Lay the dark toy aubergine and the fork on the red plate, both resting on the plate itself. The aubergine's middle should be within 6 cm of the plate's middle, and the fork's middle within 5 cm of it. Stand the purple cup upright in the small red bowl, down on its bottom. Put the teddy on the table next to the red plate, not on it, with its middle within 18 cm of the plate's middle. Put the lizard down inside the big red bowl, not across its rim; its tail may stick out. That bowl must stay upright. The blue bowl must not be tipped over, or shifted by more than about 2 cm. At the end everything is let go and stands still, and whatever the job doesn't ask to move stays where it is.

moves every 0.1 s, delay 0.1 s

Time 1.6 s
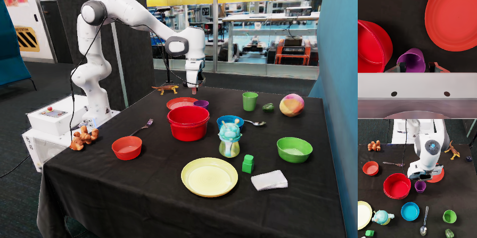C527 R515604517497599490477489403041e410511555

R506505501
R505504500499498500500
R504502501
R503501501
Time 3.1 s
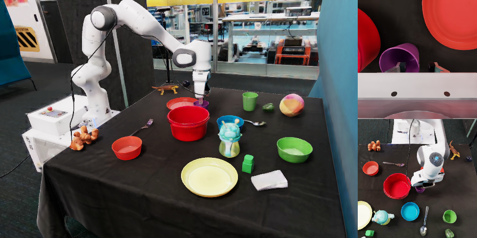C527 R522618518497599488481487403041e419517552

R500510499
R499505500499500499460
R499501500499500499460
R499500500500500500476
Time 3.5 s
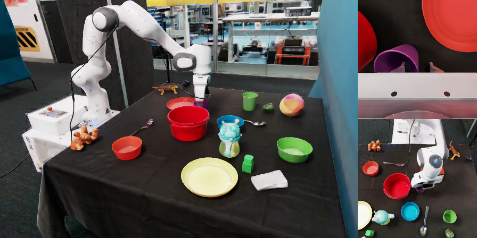C527 R522622518498599487481487403014e421518551

hold
hold
hold
hold
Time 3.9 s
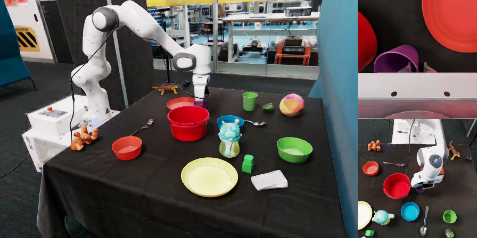C527 R522622518497599487481487403004e421518552

R500493500
R500487500
R499478500500499500498
R498474500
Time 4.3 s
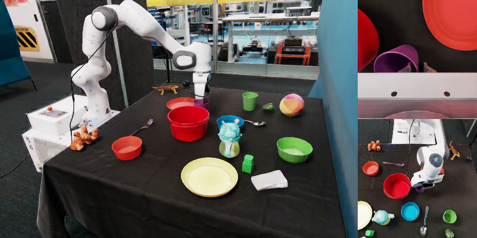C527 R522618518498599487482487403004e420517552

R499478501500498500498
R499485501
R499495500
hold
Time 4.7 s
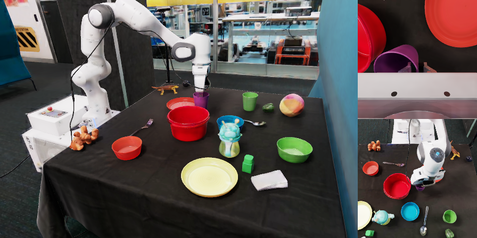C527 R521610518498599487484487402004e416515553

hold
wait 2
R499490500500499500498
R498480499500497500498
R495462497500496500498
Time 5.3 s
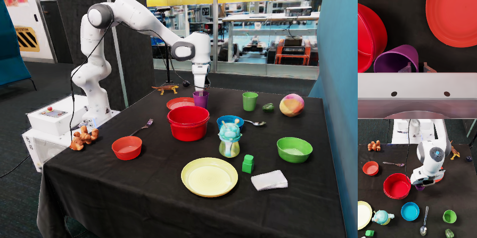C527 R521608518498599487485487402004e415514554

R492453494500495500498
R486452489500495500498
R481456485501495501498
R478471482501496501498
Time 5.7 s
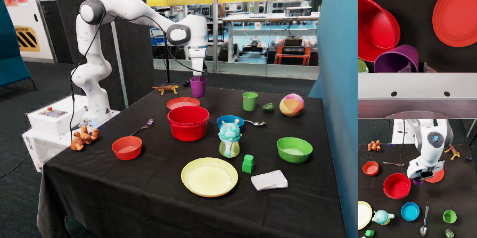C527 R517589514499599487492487401004e407510556

R478480481500496500498
R475495480500496500498
R473502479500496499498
R473504478500497499498
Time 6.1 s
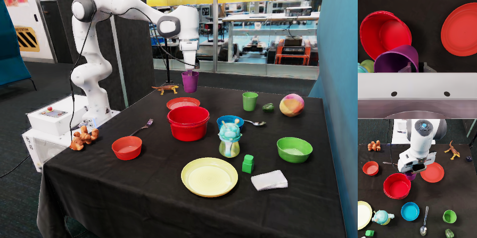C527 R507582506499599487498487401004e399507558

R474506479500497499498
R474507480500496500498
R475509479500496500498
R475509479500496499498
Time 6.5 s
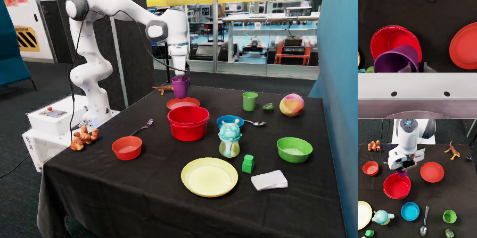C527 R496584497500599487504487401004e393506558

R474509479500496499498
R473509479499497499498
R474508479499497500498
R475508479500496500498
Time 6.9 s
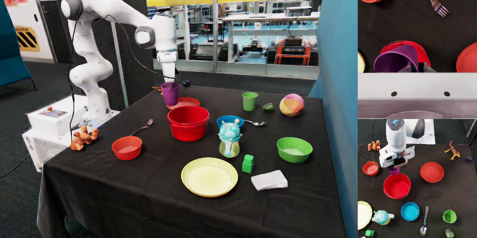C527 R484588488501599487509487401004e389505559

R475508479500496500498
R474509479500496499498
R474509480500496499498
R474508479500497499498
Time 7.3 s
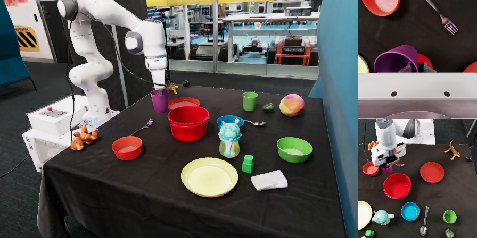C527 R473591479502599488515487402004e386505558

R475508478499497500498
R475508479499496500498
R475509479500496500498
R474509479500496500498
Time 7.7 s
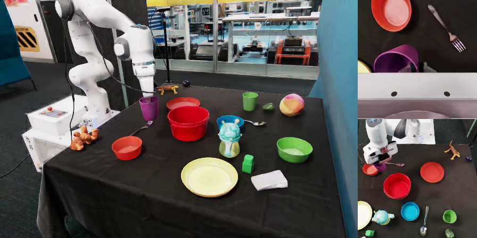C527 R462595470502599487520487403004e385505557

R475510478500496499498
R476511479500497499498
R476513479500497500498
R477515479499496500498
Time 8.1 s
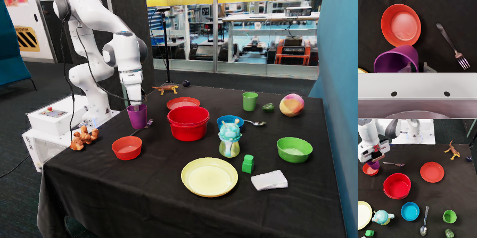C527 R451599461503599488525487404004e384505555

R478517480499496500498
R480521482500496499498
R484522485500497500498
R492516491
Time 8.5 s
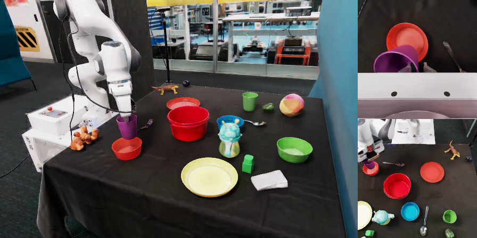C527 R442606453504599488530487406004e386506551

R496516495500498500498
R498516497
R496519496
R499511497
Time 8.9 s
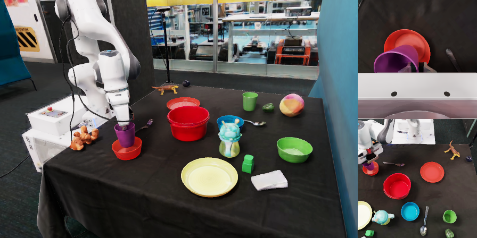C527 R440613451504599488532488406004e389507548

R501507499
R500507500
R500510500
R501509499
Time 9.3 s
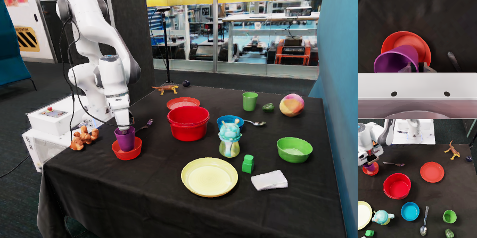C527 R439617451504599488532488406004e391508546

R501506499
R501507499
R501507499
R501507499
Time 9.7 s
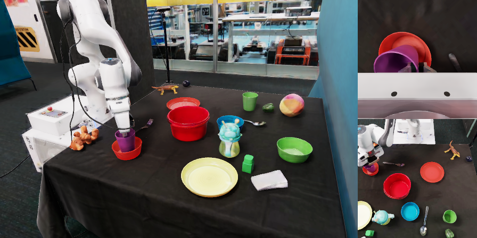C527 R439619451504599488532488406004e392508545

R501504500499499500528
R500502500499499500528
R500501500500500500517
hold
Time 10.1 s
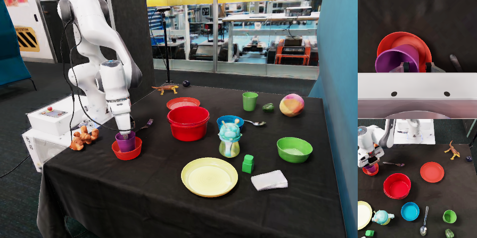C527 R440621451504599488533487406029e393508544

hold
hold
R500491499
R500482499
R492473501501496499500
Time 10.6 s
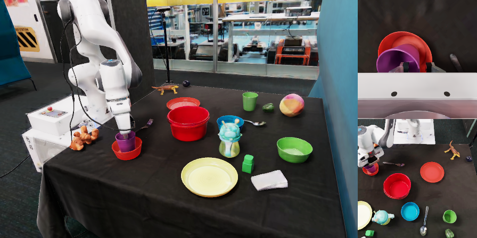C527 R440619450504599488533487406030e392508545

R484472503502492497500
R474482503504488496500
R470491504505485495500
R468499503505485495540
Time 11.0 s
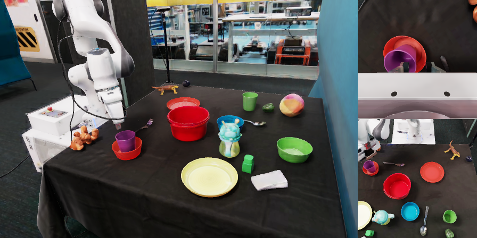C527 R432609451510599493545489411030e385506550

R468499503505485495540
R469501504506485496535
R469502504506485496516
R469502503506485497505
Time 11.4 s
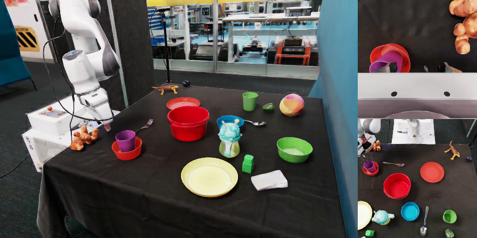C527 R419610453516599504564493423077e380505552

R469502503506485497500
R469504502507484498500
R471506501506486498500
R482504500504492499500
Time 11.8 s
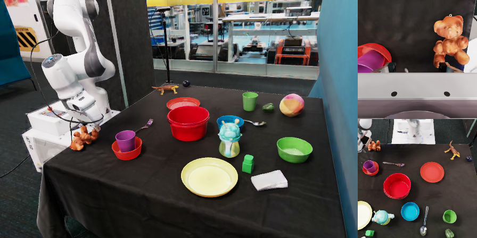C527 R405611454518597517580496440080e379505550

R487503501503493499500
R487504502503491500500
R483505500503492500500
R486504499503494500500
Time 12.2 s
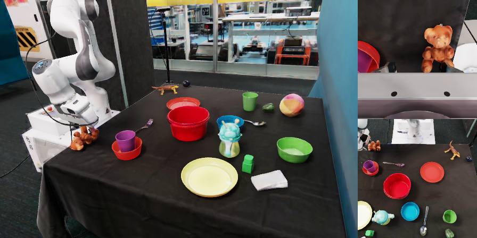C527 R399613455517596524586498450080e380506548

R492502500502496500500
R493503500501497500500
R494503500501497500500
R492504501502497500500
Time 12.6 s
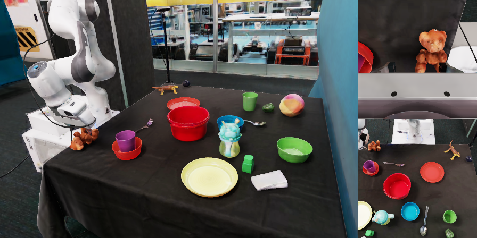C527 R396614455516595528589498455080e381507546

R492504500502497501500
R492503500501497501500
R494502499501497500500
R497501500
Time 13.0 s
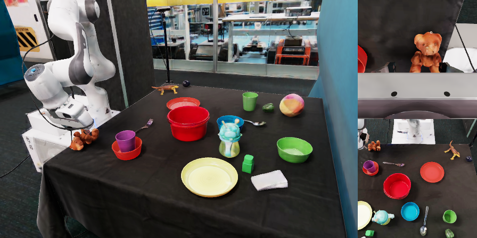C527 R393615455514594530591499459080e382507544

hold
hold
hold
R494506500
R488510500500499501500
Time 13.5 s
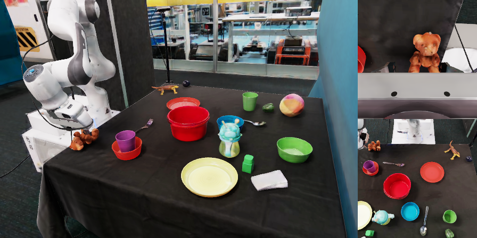C527 R392615455514594531592499460080e382507544

R484520501
R486525501
R493527500
R498524499
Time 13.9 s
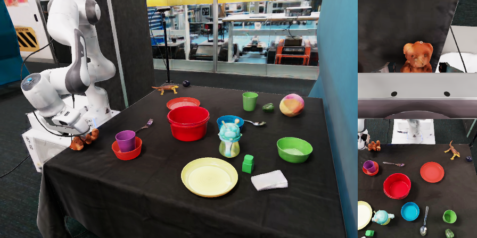C527 R387623456513594532592500460080e384508540

R501519499
R501516500
R500512500
R500509499
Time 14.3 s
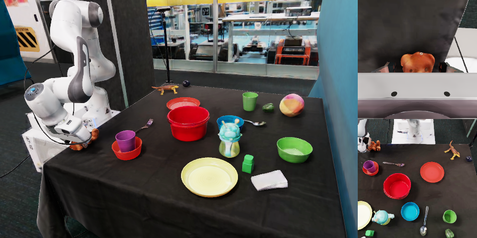C527 R387631456513594531592500461080e387511535

R499504499500500500495
R499502500500500500495
R500500500500500500492
R500500500500500500492
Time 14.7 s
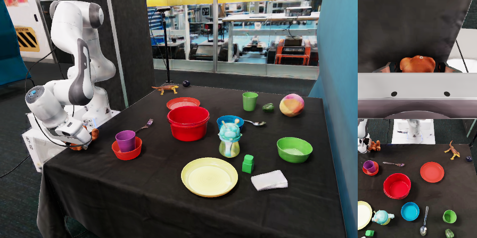C527 R387633455513594531592500460074e388511534

R500500500500500500492
R500501500500500500492
R500501500500500500492
R500501500500500500492
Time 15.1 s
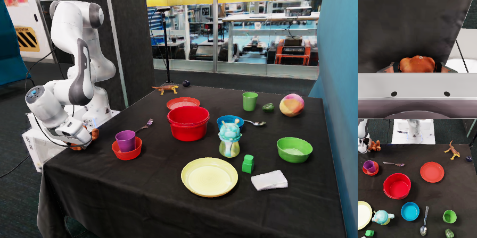C527 R387633456513594532592500461062e388511534

R500501500500500500492
R500501500500500500492
R500493500500500500492
R500484500500500500495
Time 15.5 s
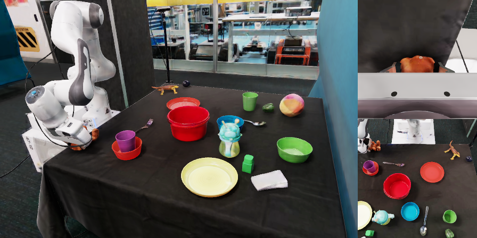C527 R387633456513594532592500461055e388511535

R505475506500499500495
R510473513500498500506
R513483516
R510493514
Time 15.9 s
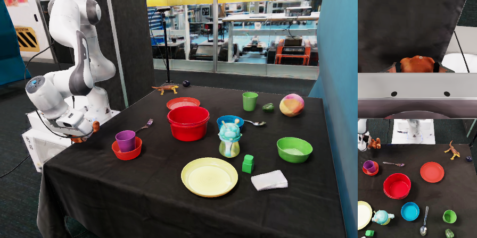C527 R390624458513594532593499462055e384508541

R507498510500499501500
R506497508
R505495506
R503497506
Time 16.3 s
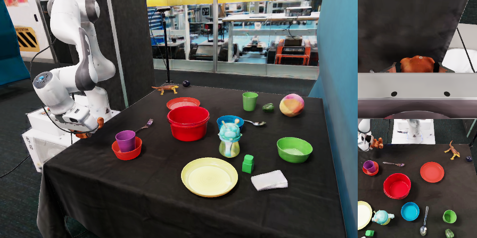C527 R393622462513594532593500463055e381507545

R504498505500499500500
R505498506
R505498506
R503498506
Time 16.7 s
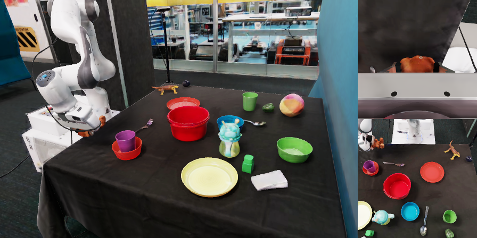C527 R395622464513594532593500464055e380506547

R501499503
hold
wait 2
R510498511500499500500
R520497522500498500500
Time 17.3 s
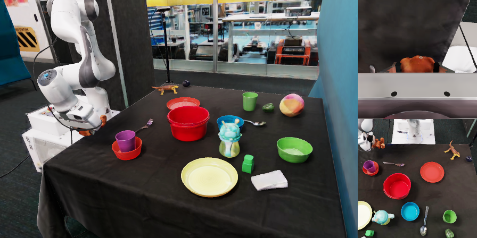C527 R396621465513594532593500464055e379506548

R519497521
R516498519499498501500
R518500521500497500500
R525499527
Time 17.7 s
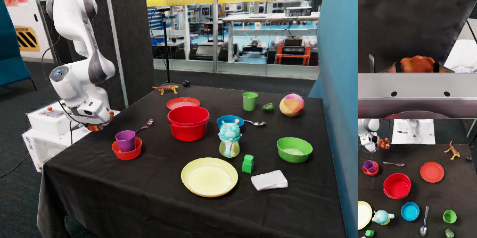C527 R404621474511594533595500467055e376505554

R523500526500498500500
R521501525
R523501525499498501500
R524501526499498500500
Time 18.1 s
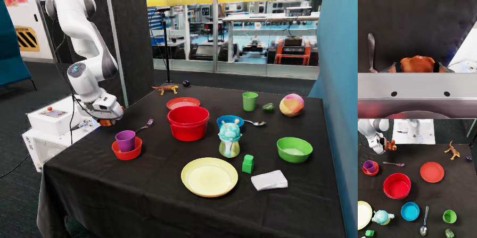C527 R414621484510594533596500471055e373504559

R523502526500498500500
R522502525500498500500
R524503525500498500500
R524503526500498499500
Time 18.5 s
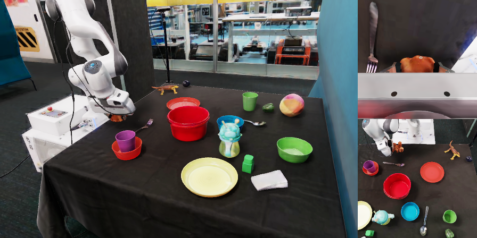C527 R423622495508594533597501474055e371504563

R523503525500498499500
R523503525500498500500
R524502525500498500500
R523503525500498500500
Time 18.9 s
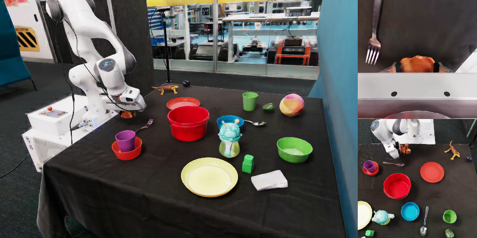C527 R433623506507594534598501478055e371504564

R523503525500498499500
R523504526500498499500
R523503525499498500500
R523504525499498500500
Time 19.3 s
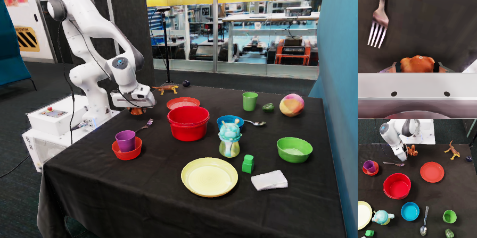C527 R443625516506594534598500482055e373504565

R524505524500498500500
R522506523
R514504513
R511502510500499499500
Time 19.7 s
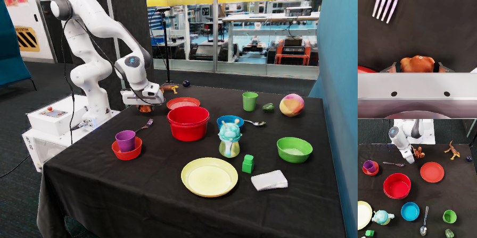C527 R452627526505594534599500484055e376504564

R511503510
R513504513
R508504508500499501500
R505504504
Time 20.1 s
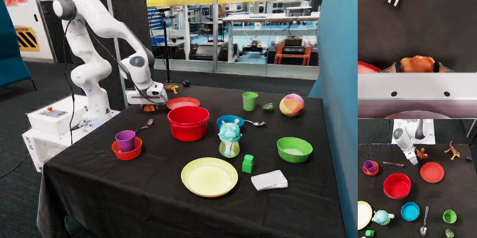C527 R456628530505594534599500485055e378504563

R505505504
R505506505
R505505504
R503506502
